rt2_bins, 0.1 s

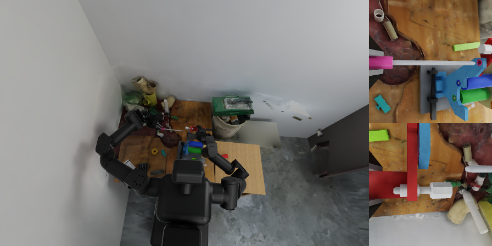R 501 -64 226, 69 28 -67, 70 -2 71, 35. L 471 238 253, -2 -51 -86, -100 4 0, 17. Camera -85 14 1424, 47 2 -88, 9 -100 2

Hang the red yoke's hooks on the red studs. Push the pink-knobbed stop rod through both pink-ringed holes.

0 127 128 129 127 122 128 212 128 124 123 128 128 128 253
